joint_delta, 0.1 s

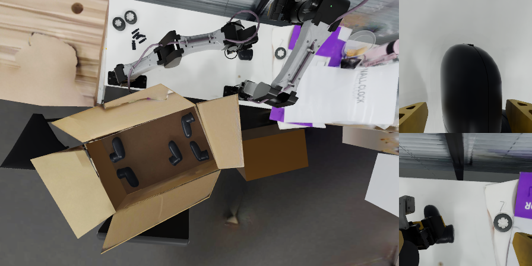R joints -13 77 96 -84 -6 -11, 274 -355 288, 45 1 -90, 0 -100 -1, 94. L joints -69 153 143 -52 -8 -87, 241 -259 29, 29 -38 -88, 26 -85 45, 67. Camera -115 -35 942, -13 -7 -99, 11 -99 6

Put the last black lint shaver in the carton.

L502528538490518499497
